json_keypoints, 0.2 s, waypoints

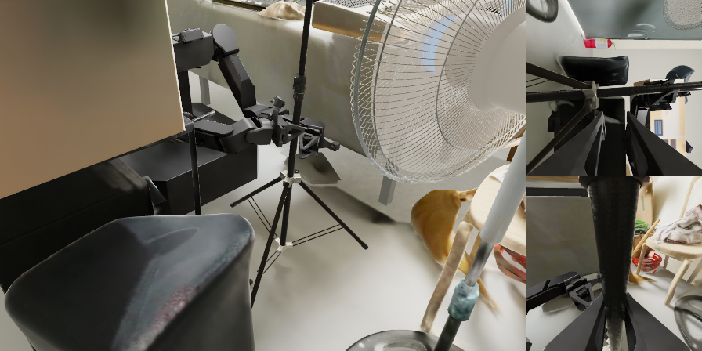R 675 -7 -171, 34 93 -14, 93 -35 -5, 20. L 630 68 -306, 42 -91 3, -1 3 100, 33. Camera 1402 -814 394, -61 55 -56, 67 74 0
{"right": {"points": [633.9, -118.4, -154.1, 656.3, 0.2, -169.6, 694.1, -14.0, -171.6]}, "left": {"points": [579.1, 176.4, -309.5, 629.7, 68.5, -279.6, 630.1, 67.0, -332.6]}}

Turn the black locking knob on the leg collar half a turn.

{"right": {"points": [636.1, -117.4, -128.4, 667.7, -1.6, -138.3, 686.4, -8.5, -138.6]}, "left": {"points": [578.8, 177.5, -311.4, 630.2, 69.4, -283.5, 630.0, 68.7, -336.5]}}
